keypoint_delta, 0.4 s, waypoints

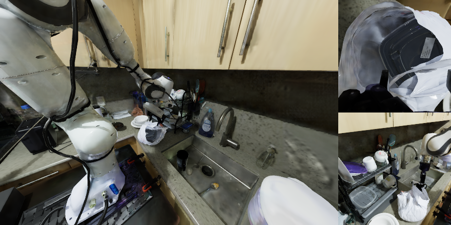R -106 371 625, -30 94 15, -85 -33 41, 62. Camera 579, 1 41 91, 100 -2 0

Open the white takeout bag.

R506503485499502499507496527
